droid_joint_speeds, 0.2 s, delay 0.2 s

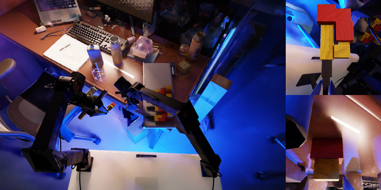R joints 54 134 117 -45 29 -140, 397 101 58, 61 6 -79, -11 99 -1, 38. L joints 0 72 72 -89 36 -31, 191 196 189, 0 -59 -81, 52 -69 50, 8. Camera -137 27 897, 52 1 -86, 4 -100 1

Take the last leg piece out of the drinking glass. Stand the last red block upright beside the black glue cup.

[-0.19, 0.01, 0.37, -0.50, -0.58, 0.82, 0.51, 0.00, 0.00, 0.00, 0.00, 0.00, 0.00, 1.00]
